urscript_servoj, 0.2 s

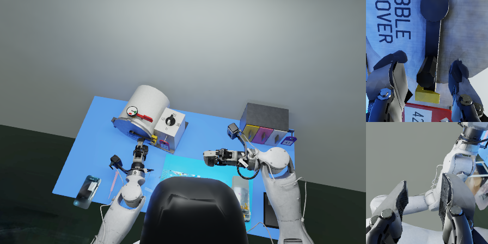R joints -61 -57 78 -101 29 21 72, 407 -71 299, 9 99 -11, 8 -12 -99, 35. L joints 86 -76 -69 -96 -15 3 21, 526 208 113, 99 2 -14, 14 0 99, 43. Camera 64 4 1167, 48 2 -87, 5 -100 1
servoj([-1.0564, -0.9925, 1.3546, -1.7554, 0.4995, 0.3650, 1.2510]) # right
rq_move(180) # right
servoj([1.5054, -1.3332, -1.2129, -1.6838, -0.2611, 0.0553, 0.3747]) # left
rq_move(164) # left

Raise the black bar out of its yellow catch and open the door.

rq_move(183) # right
servoj([1.5059, -1.3319, -1.2147, -1.6840, -0.2622, 0.0551, 0.3729]) # left
rq_move(179) # left
